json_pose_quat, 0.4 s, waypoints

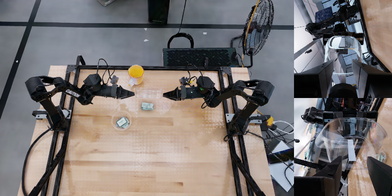R 118 -81 170, -8 100 -3, 32 0 -95, 30. L 121 78 170, -8 -100 -2, 33 -1 -94, 30. Camera -291 -1 1050, 41 1 -91, 2 -100 0
{"right": {"position": [0.118, -0.081, 0.170], "rotation": [0.691, -0.703, -0.144, -0.085], "gripper": 0.030}, "left": {"position": [0.121, 0.078, 0.170], "rotation": [0.091, 0.146, 0.698, -0.696], "gripper": 0.030}}

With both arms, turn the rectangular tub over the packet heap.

{"right": {"position": [0.124, -0.073, 0.171], "rotation": [0.703, -0.705, -0.068, -0.065]}, "left": {"position": [0.127, 0.085, 0.169], "rotation": [0.070, 0.064, 0.699, -0.709]}}
